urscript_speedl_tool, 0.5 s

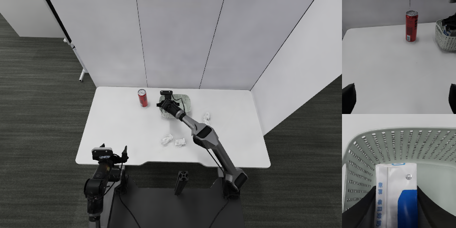R -2 976 651, -1 81 58, 100 -2 4, 34. L -255 808 286, 5 48 88, 100 4 -8, 100. Camera 1069, 2 86 51, 100 -2 0

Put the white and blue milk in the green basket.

speedl(in_tool([-0.004, -0.001, 0.007, -0.01, -0.01, 0.00]), a=5) # right
rq_move(122) # right
speedl(in_tool([0.000, 0.000, 0.000, 0.00, 0.00, 0.00]), a=5) # left
rq_move(0) # left
